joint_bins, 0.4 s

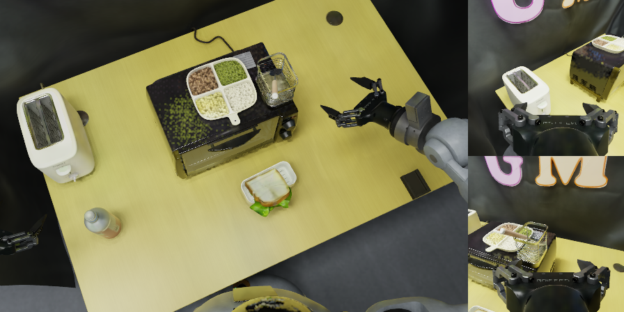R joints -128 -5 84 115 82 -21 -12, 527 -234 330, 67 56 -49, 64 -77 0, 101. L joints 141 -53 -114 -121 -51 34 52, 305 476 317, 77 -28 -57, -36 -93 -3, 102. Camera 84 35 1249, 31 -2 -95, -7 -100 0

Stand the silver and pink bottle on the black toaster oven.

130 128 129 114 119 128 103 255 128 128 128 128 128 128 128 255
